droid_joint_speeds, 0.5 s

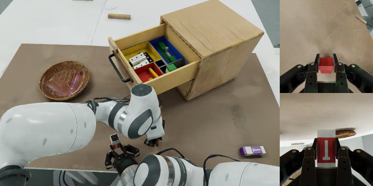R joints 48 -9 20 -148 -109 150 -35, 251 107 110, 72 46 -52, -47 88 13, 32. L joints -42 5 -11 -132 -23 140 86, 310 -68 39, -13 -22 -97, -87 50 0, 32. Camera -2 -3 862, 57 3 -82, 5 -100 0

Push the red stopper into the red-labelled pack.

[0.00, 0.00, 0.00, 0.00, 0.00, 0.00, 0.00, 0.76, 0.01, -0.05, 0.00, 0.03, 0.02, -0.08, -0.02, 0.76]
